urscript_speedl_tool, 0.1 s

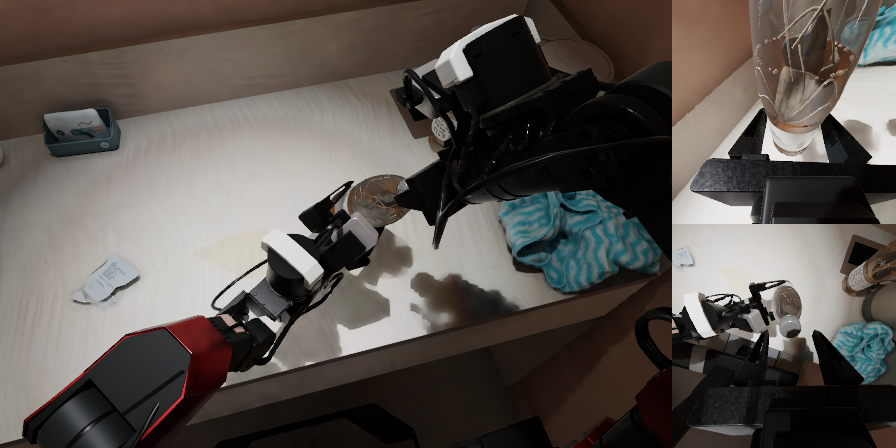R 96 408 297, -31 83 45, 82 -1 58, 55. L 40 560 372, 58 7 81, 67 52 -52, 63. Camera 654, 0 85 52, 100 0 0

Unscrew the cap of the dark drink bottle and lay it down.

speedl(in_tool([-0.001, 0.001, 0.082, 0.00, 0.00, 0.00]), a=5) # right
rq_move(116) # right
speedl(in_tool([0.000, 0.000, 0.000, 0.00, 0.00, 0.00]), a=5) # left
rq_move(198) # left
